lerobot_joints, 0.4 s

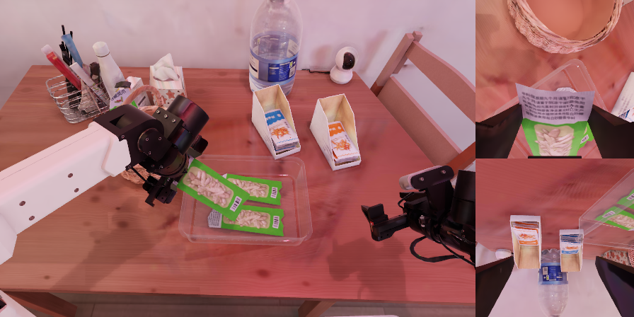R joints -14 47 37 -38 -24 -22, 253 -295 168, 67 22 -71, -30 95 1, 88. L joints -39 95 86 -58 -18 -92, 339 105 173, 43 -1 -90, 75 -54 37, 66. Camera -20 0 696, 59 -2 -80, -3 -100 0
{"right_j1.pos": -14.2, "right_j2.pos": 46.6, "right_j3.pos": 36.5, "right_j4.pos": -37.5, "right_j5.pos": -23.8, "right_j6.pos": -21.9, "right_grip.pos": 100, "left_j1.pos": -39.0, "left_j2.pos": 95.3, "left_j3.pos": 86.4, "left_j4.pos": -58.2, "left_j5.pos": -17.7, "left_j6.pos": -91.8, "left_grip.pos": 76}

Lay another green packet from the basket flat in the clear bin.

{"right_j1.pos": -14.2, "right_j2.pos": 46.6, "right_j3.pos": 36.5, "right_j4.pos": -37.5, "right_j5.pos": -23.8, "right_j6.pos": -21.9, "right_grip.pos": 100, "left_j1.pos": -43.8, "left_j2.pos": 109.5, "left_j3.pos": 100.4, "left_j4.pos": -71.0, "left_j5.pos": -13.5, "left_j6.pos": -114.7, "left_grip.pos": 57}
